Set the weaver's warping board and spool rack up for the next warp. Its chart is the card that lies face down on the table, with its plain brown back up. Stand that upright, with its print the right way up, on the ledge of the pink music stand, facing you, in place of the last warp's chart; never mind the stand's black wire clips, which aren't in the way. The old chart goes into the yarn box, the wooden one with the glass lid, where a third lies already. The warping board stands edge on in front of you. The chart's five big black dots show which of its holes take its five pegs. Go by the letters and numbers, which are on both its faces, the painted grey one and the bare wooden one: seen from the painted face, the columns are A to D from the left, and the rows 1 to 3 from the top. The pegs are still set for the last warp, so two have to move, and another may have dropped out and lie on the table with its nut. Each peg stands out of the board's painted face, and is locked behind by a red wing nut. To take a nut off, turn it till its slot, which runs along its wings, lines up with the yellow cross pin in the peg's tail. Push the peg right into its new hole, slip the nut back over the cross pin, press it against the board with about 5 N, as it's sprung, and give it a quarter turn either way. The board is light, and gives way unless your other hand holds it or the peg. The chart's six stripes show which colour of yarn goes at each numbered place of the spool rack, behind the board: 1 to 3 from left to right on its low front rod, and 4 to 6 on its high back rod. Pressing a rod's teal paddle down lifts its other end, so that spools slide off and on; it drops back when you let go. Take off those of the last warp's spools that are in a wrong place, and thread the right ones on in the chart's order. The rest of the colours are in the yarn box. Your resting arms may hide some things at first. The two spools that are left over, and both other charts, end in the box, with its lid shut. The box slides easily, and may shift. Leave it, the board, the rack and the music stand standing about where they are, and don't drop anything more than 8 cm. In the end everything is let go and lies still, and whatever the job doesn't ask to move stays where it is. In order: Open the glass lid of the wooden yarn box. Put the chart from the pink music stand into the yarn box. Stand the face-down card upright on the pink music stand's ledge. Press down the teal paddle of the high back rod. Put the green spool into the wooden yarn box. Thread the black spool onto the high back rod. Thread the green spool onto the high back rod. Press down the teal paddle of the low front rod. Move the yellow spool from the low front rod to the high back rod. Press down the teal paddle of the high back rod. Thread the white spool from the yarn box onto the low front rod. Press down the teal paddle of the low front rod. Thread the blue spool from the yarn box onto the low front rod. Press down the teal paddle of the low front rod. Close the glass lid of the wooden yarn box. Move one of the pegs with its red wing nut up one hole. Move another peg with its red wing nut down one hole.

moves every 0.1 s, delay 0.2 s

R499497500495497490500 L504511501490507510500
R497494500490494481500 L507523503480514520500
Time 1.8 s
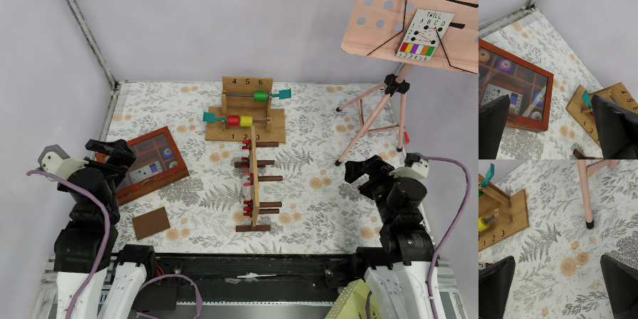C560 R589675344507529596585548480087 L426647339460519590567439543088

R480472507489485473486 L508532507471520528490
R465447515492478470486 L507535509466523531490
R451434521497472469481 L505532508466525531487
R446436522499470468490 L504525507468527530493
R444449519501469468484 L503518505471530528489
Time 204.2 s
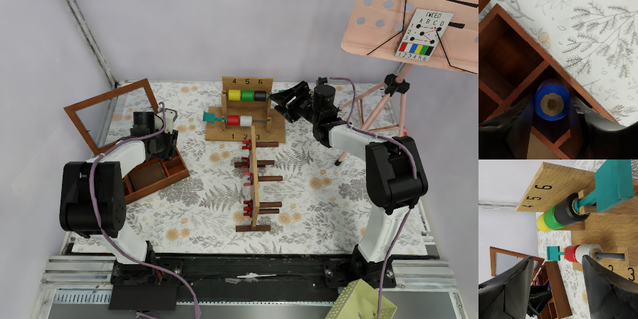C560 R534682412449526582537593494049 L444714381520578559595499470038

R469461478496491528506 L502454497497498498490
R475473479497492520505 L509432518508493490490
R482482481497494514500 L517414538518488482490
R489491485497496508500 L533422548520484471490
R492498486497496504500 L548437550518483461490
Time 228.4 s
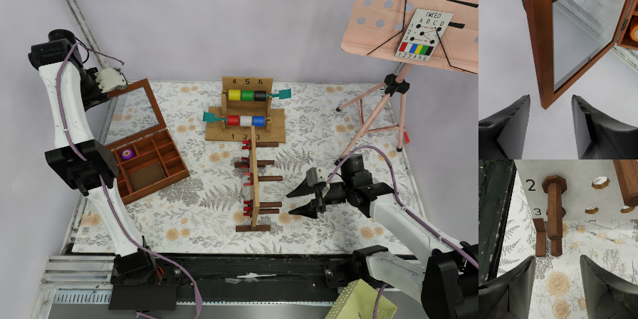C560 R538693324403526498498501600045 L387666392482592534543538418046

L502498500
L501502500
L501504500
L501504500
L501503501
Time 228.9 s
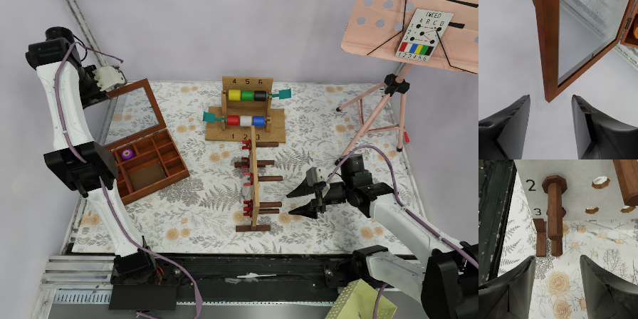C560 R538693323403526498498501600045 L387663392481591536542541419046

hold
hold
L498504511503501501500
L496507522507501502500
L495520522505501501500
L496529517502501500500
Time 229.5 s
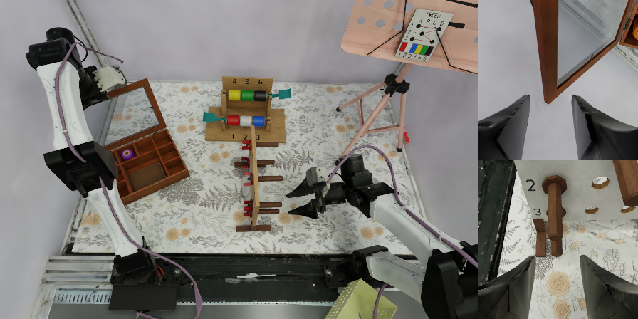C560 R538693324403526498498501600045 L386664392481591536542541419046

L499525510500501500500
L500518505499500500500
L500505503
L500499502
hold
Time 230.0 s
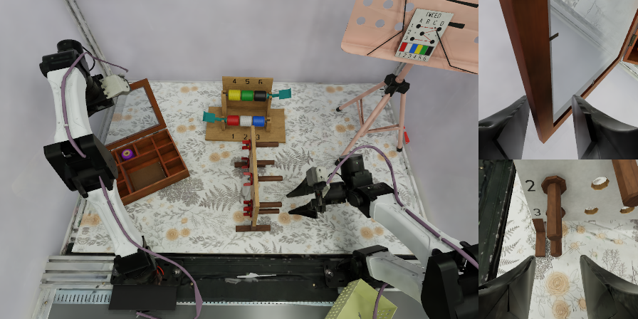C560 R538693324403526498498501600045 L385675396482592534542538418046

hold
hold
hold
hold
L501498500
L501498500
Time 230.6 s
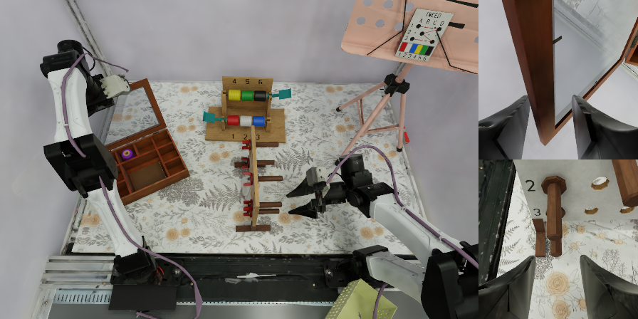C560 R538693324403526498498501600045 L385676396482592534542539418046

hold
hold
hold
hold
L500498498502500501500
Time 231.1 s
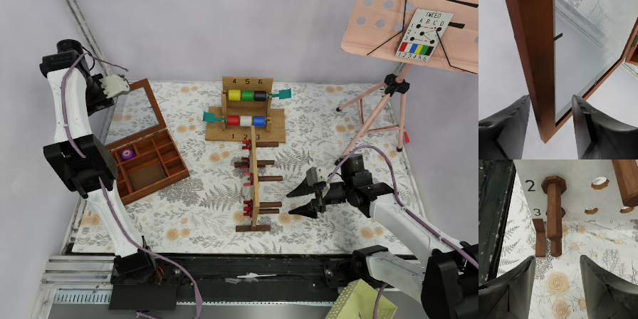C560 R538693324403526498498501600045 L385675396481592535542540418046

L501495496504499502500
L505493489504499502500
L508489486505499502500
L509490483505499502500
L510492482504499502500
L511493483504498502500
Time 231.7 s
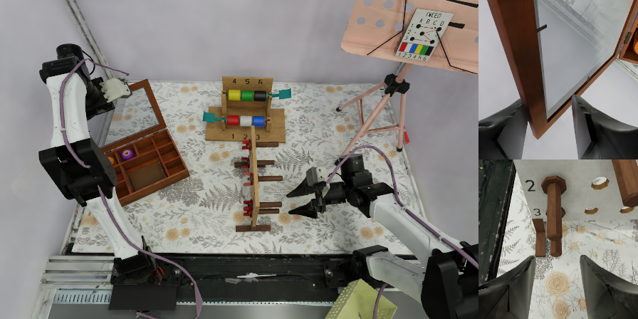C560 R538693324403526498498501600045 L387674391480591537542542420046

L510492485505498502500
L512492483506498503500
L513492480507498503500
L514496477508498503500
L514498477508498503500
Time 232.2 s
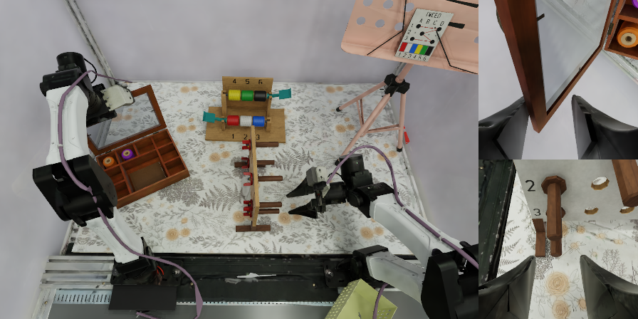C560 R538693324403526498498501600045 L391671382478588542541547422046

L514503478508498504500
L514506480508497504500
L514512479508497504500
L514515477509497503500
L513519477509497503500
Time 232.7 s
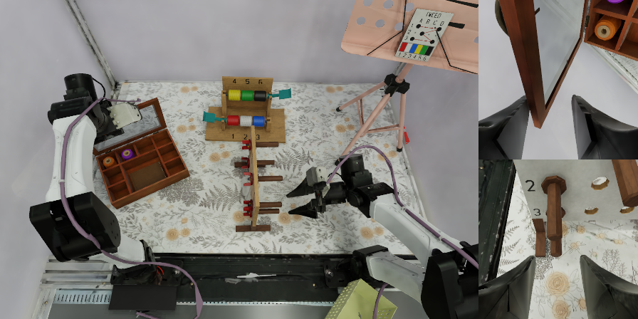C560 R538693324403526498498501600045 L398671369474584548539555426046

L513520479509497503500
L512522484509498503500
L510521489511497504500
L508523492512497504500
L508525493512497505500
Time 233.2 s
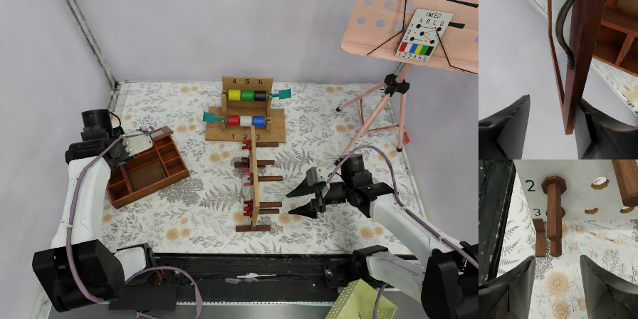C560 R538693324403526498498501600045 L405680356471579554537561430046

L506525496513497505500
L505525498514497505500
L505526498512498504500
L505527498510498504500
L504523498507499503500
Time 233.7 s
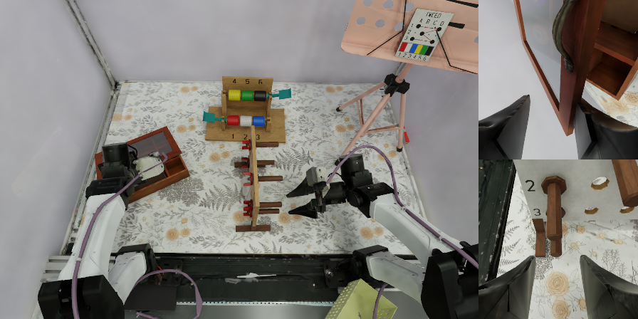C560 R538693324403526498498501600045 L410694347468573560534568435046

L503520499504500502500
L500508503504499501500
L499500507504499501500
L498495509504499501500
L498494509503499501500
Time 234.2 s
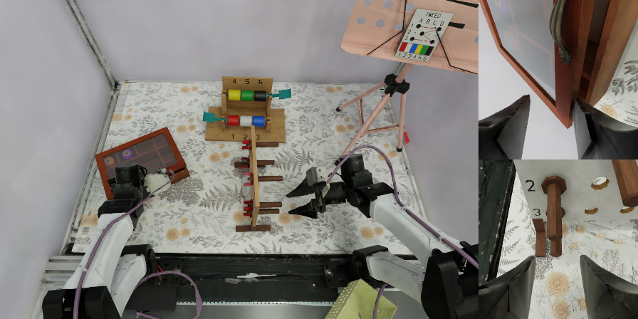C560 R538693324403526498498501600045 L412705343468571562532570436046

L498494509504499501500
L498494509504499501500
L499495509503499501500
L499496508
L500497506
L500496504
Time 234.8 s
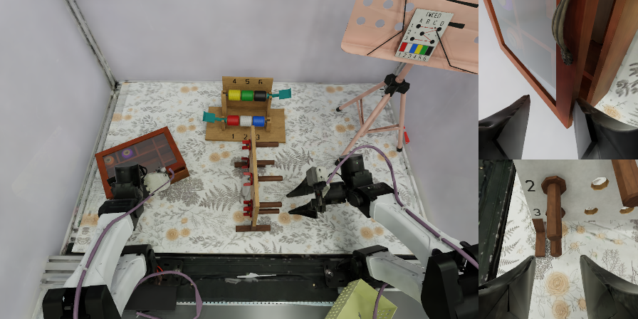C560 R538693324403526498498501600045 L411705344466570563531572438046

L501495503
L501496503
L501496502
L501496502
L501496502
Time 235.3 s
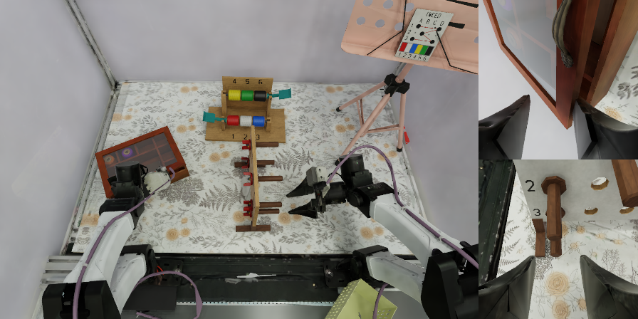C560 R538693324403526498498501600045 L411705345466569564531572438046

L501496502
L500497502
L500498501
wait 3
L500506490498498500500
L501512480495496500500
L503512474494496500500
L505515467493496500500
L504522455487495501500
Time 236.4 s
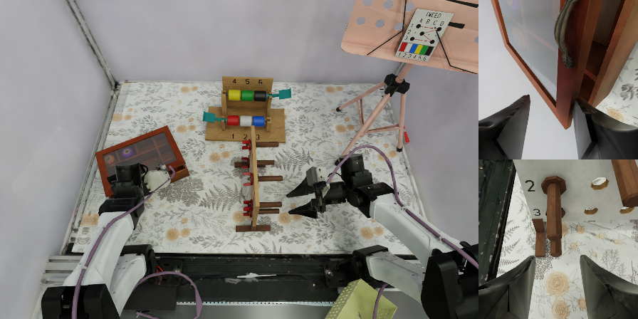C560 R538693324403526498498501600045 L412703345466568565532574441046

L504529445482494501500
L516514458487499495500
L528495475495504489500
L547487497502511478500
L563486514506516470500
